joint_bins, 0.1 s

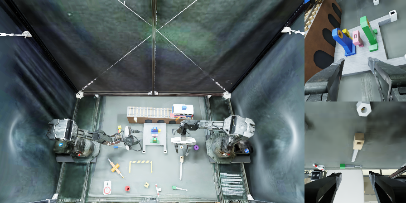R joints -20 2 38 42 72 49, -52 -188 98, -67 -1 -74, 0 -100 1, 46. L joints 3 -2 61 -20 -36 41, 68 79 95, 24 -87 -43, -90 -3 -44, 38. Camera -228 7 1228, 44 0 -90, 0 -100 0

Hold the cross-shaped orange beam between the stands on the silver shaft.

125 129 131 130 124 124 183 128 128 128 128 128 128 153
